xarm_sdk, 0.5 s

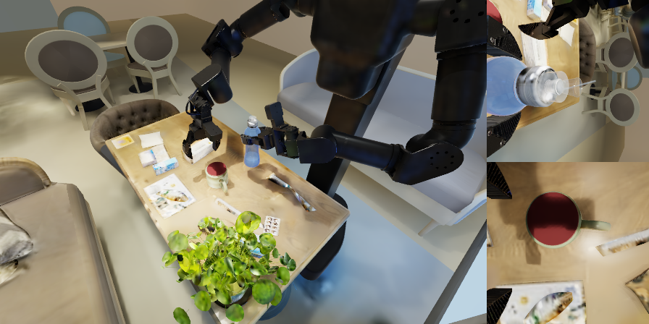R 394 -312 151, 7 -5 -100, 99 -11 8, 105. L 223 -199 243, -9 -91 -40, -100 9 2, 67. Camera 709 308 752, -48 -54 -69, -75 66 0
right.set_servo_cartesian([393.8, -312.5, 150.6, 175.5, 2.1, 83.5])
right.set_gripper_position(850)
left.set_servo_cartesian([223.2, -198.7, 243.4, 177.4, -66.4, -92.8])
left.set_gripper_position(542)

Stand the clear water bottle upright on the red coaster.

right.set_servo_cartesian([435.5, -368.5, 199.0, 169.3, 4.3, 83.3])
left.set_servo_cartesian([268.4, -224.6, 289.6, 180.1, -67.1, -90.2])
left.set_gripper_position(323)
